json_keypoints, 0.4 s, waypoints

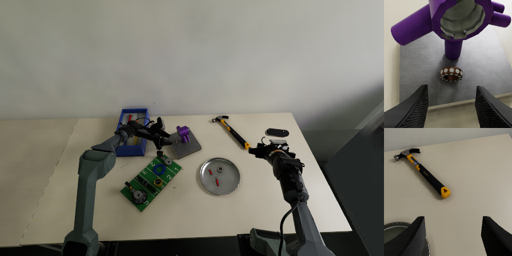R 304 -367 267, 75 -15 -64, -20 -98 -1, 56. L 504 49 72, 18 -72 -67, -97 -25 1, 46. Camera -111 -55 895, 64 -2 -77, -4 -100 0
{"right": {"points": [213.5, -349.4, 344.2, 311.1, -329.9, 267.2, 296.0, -404.3, 266.6]}, "left": {"points": [482.4, 134.8, 153.0, 471.9, 40.7, 72.2, 535.9, 57.1, 71.7]}}

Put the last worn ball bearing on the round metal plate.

{"right": {"points": [213.4, -349.4, 344.2, 311.0, -330.0, 267.0, 295.9, -404.3, 266.5]}, "left": {"points": [490.1, 98.0, 122.5, 481.4, 3.7, 41.7, 545.1, 20.7, 41.8]}}
